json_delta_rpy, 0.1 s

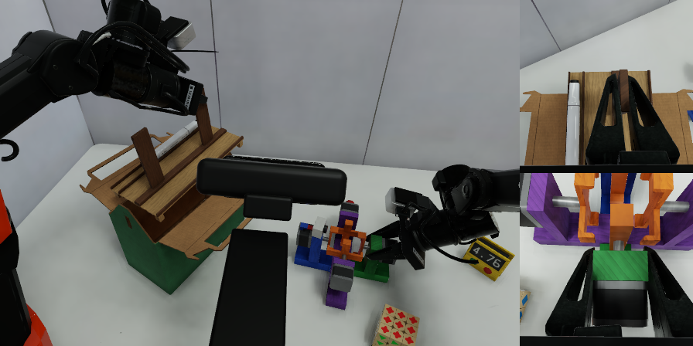R 287 -198 79, 10 77 -63, 99 -11 2, 36. L 373 141 316, 76 -37 -54, -45 -89 -1, 5. Camera -154 -37 593, 77 10 -63, 13 -99 0

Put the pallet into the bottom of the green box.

{"right": {"grip": 0.00}, "left": {"position": {"x": -3.1, "y": 1.4, "z": -4.4}, "rotation": {"roll": 0.1, "pitch": 0.2, "yaw": 0.0}, "grip": 0.00}}
